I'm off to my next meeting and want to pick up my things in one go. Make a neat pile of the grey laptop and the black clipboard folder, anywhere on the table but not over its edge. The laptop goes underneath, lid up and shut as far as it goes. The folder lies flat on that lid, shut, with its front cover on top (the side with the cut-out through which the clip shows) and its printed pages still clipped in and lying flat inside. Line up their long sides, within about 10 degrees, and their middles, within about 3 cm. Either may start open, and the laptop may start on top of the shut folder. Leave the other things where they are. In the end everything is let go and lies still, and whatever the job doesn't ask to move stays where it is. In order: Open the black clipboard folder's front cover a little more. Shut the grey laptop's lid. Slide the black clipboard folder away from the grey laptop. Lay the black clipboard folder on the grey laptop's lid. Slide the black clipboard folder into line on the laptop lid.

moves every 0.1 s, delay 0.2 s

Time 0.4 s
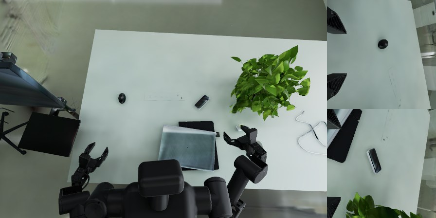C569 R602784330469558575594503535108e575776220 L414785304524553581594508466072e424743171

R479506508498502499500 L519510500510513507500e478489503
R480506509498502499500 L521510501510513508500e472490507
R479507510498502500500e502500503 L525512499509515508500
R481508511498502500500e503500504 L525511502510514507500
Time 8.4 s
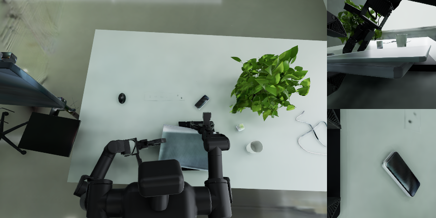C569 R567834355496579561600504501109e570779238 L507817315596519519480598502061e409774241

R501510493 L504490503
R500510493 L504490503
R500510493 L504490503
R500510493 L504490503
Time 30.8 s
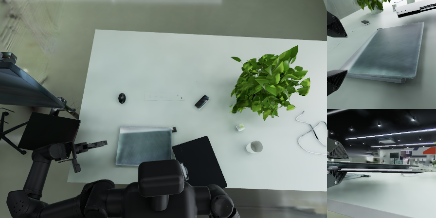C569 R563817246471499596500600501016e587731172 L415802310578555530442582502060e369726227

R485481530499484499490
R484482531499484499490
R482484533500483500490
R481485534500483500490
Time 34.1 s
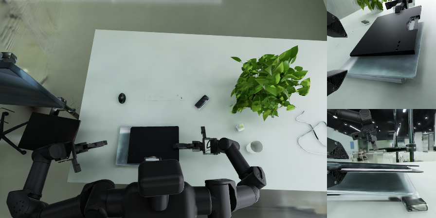C569 R517815307401513503513599496016e606758248 L415802310578555530442582502060e369726227

hold
hold
R498499500500499495540
R497499500499499491540
R496502499499499486539
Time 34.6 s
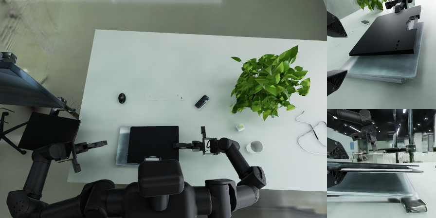C569 R517815308401513503513599496018e606757248 L415802310578555530442582502060e369726227

R495508498499499483521
R495510498499498482508
R496514498499498481500
R500516499499499481500
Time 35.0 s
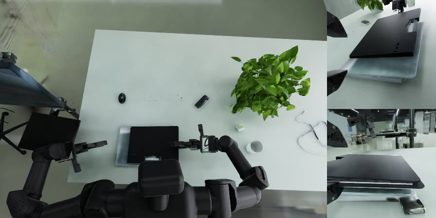C569 R514816308405532502532595495059e608756248 L415802310578555530442582502060e369726227

R502516498499499482500
R507514497500498485500
R510511498500498487500
R516508499500499490500
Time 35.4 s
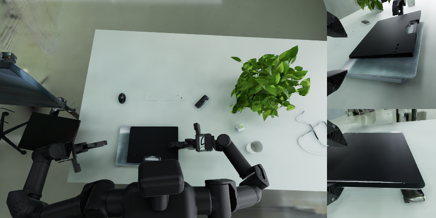C569 R514821308416555501554584494060e608755248 L415802310578555530442582502060e369726227

R519505499500500495500
R522503498
R523501497500500500500
R520500498500500501500
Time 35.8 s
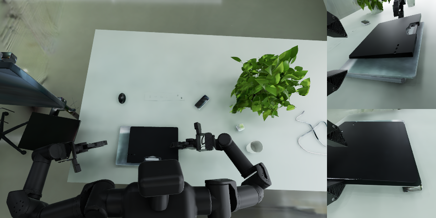C569 R519823308422562500562578495060e610753249 L415802310578555530442582502060e369726227

R517500498500500502500
R511502498
R508506498
R505506498
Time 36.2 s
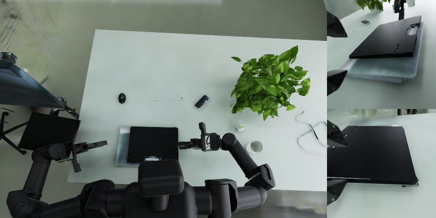C569 R523820308419558501558581496060e613750248 L415802310578555530442582502060e369726227

R505505498
R505505498
R505505498
R504504498
R502502499
R501501499
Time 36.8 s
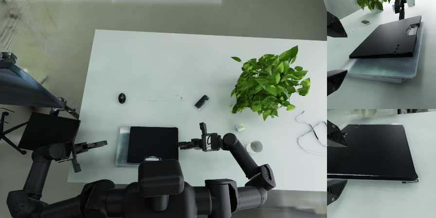C569 R525821308419559500559581495060e613750248 L415802310578555530442582502060e369726227

hold
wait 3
R500494501502500502500
R499488502504501504500
R496488502503501505500
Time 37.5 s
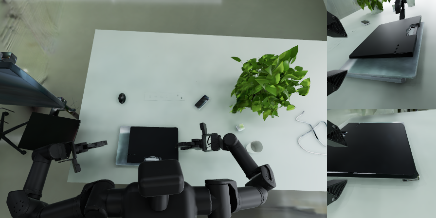C569 R525821307419559500559581496060e613750247 L415802310578555530442582502060e369726227

R492491500501500505500
R489495501500500504500
R487498501
R484499502
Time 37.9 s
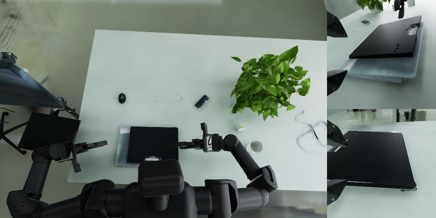C569 R524817308416554503554584498060e614749246 L415802310578555530442582502060e369726227

R482499502
R478499502
R477499501
R477499501
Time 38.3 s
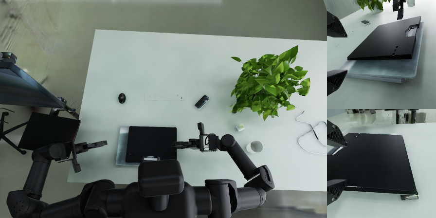C569 R518817308415553503553585497060e611752247 L415802310578555530442582502060e369726227

R478499501
R481499501
R483499500
R488499500
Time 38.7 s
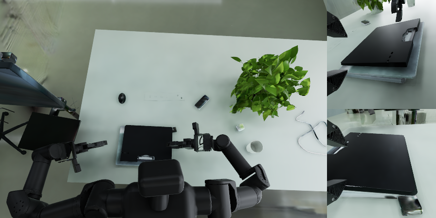C569 R510817308415553503553585497060e608755248 L415802310578555530442582502060e369726227

R492499500
R496499500
R497499500
R497499500
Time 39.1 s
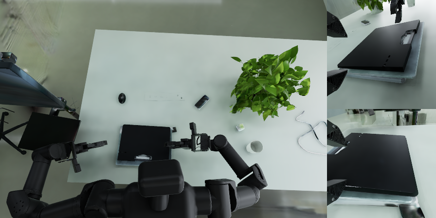C569 R507817308415553503553585497060e607757248 L415802310578555530442582502060e369726227

R497499500
R497499500
hold
hold
hold
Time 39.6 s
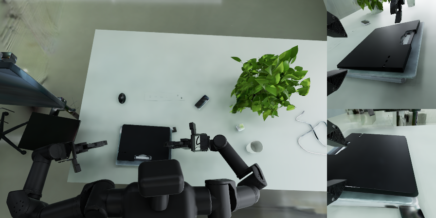C569 R506817308415553503553585497060e607757248 L415802310578555530442582502060e369726227

hold
R506498500501500501500
R512496500
R523491499
R530484498
R536476498
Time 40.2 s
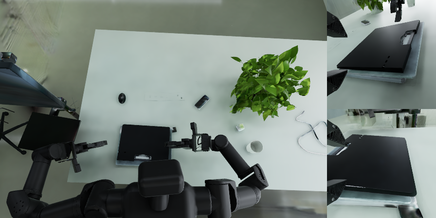C569 R509815308414552503551586498060e608755248 L415802310578555530442582502060e369726227

R539471498500500498500
R535471498500500497500
R530474498500500496500
R520483498
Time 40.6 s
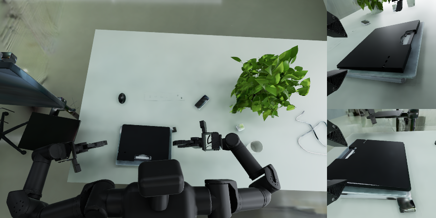C569 R520807308414552503552586498060e616746246 L415802310578555530442582502060e369726227

R513490499
R506496498
R503499499
hold
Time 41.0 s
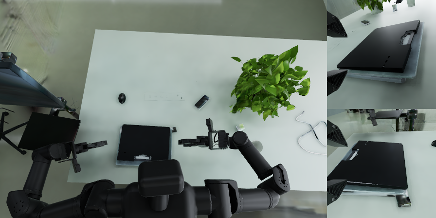C569 R528799308416554503554584498060e621737245 L415802310578555530442582502060e369726227

hold
hold
hold
hold
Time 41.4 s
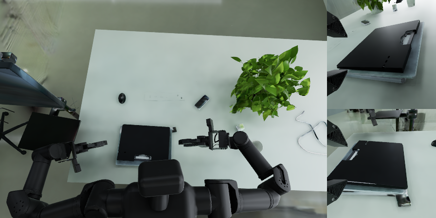C569 R529798308416555503555584498060e621736245 L415802310578555530442582502060e369726227

hold
hold
hold
hold
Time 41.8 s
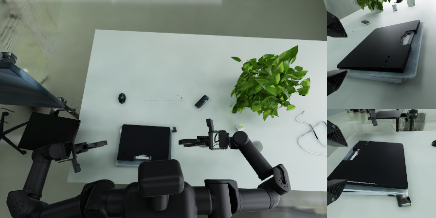C569 R529798308416555503554584498060e621736245 L415802310578555530442582502060e369726227

hold
hold
hold
hold
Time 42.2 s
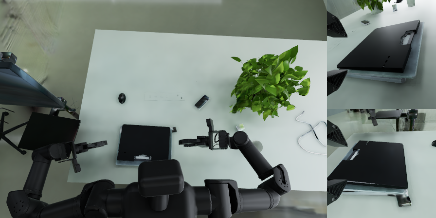C569 R529798308416555503555584498060e621736245 L415802310578555530442582502060e369726227

done
